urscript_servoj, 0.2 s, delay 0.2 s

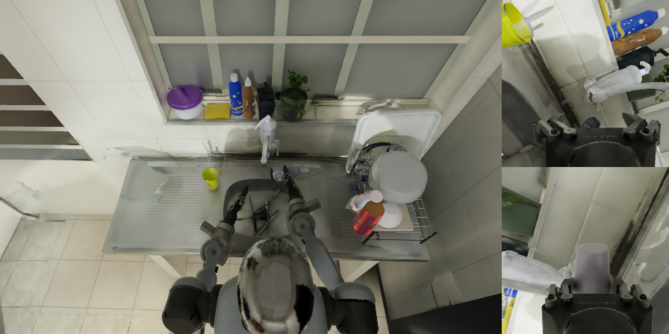R joints -62 75 4 111 82 8 35, 603 -92 172, 96 15 -21, -14 -37 -92, 57. L joints 92 -82 -26 -127 -78 15 -13, 482 99 198, 94 -34 -9, -4 -35 94, 93. Camera -101 30 1287, 54 3 -84, 3 -100 -2
servoj([-1.0873, 1.3122, 0.0639, 1.9335, 1.4236, 0.1333, 0.6126]) # right
rq_move(111) # right
servoj([1.6117, -1.4318, -0.4571, -2.2217, -1.3553, 0.2682, -0.2288]) # left
rq_move(22) # left

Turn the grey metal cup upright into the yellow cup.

servoj([-1.1560, 1.3340, 0.0469, 1.9110, 1.6928, 0.1492, 0.2714]) # right
rq_move(156) # right
servoj([1.5224, -1.4817, -0.3636, -2.1011, -1.5791, 0.1493, -0.1833]) # left
